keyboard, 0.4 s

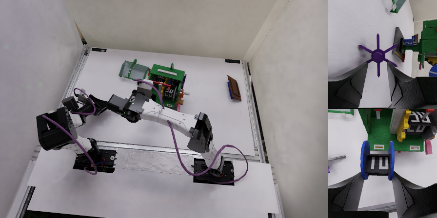R -70 716 401, 22 59 78, 96 0 -27, 52. L -305 859 479, 55 34 76, 49 -87 4, 40. Camera 922, 2 88 47, 100 -2 0

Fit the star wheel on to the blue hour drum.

R> x41 L> d8 f5 w7
